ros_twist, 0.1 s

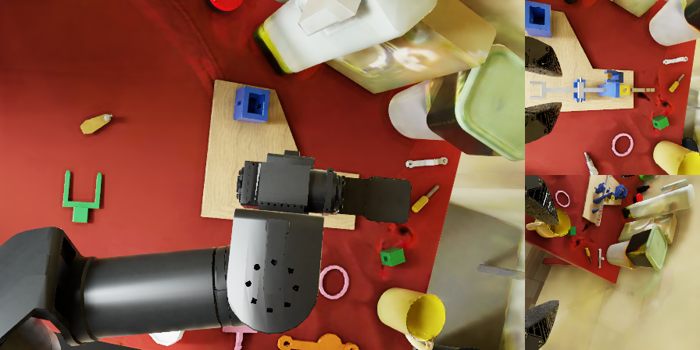R 273 -443 312, 75 31 -59, 39 -92 2, 92. L 450 16 137, 9 -43 -90, -98 -19 -1, 33. Camera 366 336 868, 12 -35 -93, 28 -89 37

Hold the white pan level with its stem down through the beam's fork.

right_twist: {linear: {x: 0.000, y: 0.000, z: 0.000}, angular: {x: 0.00, y: 0.00, z: 0.00}}
right_gripper: {position: 0.092}
left_twist: {linear: {x: -0.019, y: -0.041, z: 0.018}, angular: {x: 0.03, y: -0.08, z: -0.19}}
left_gripper: {position: 0.033}
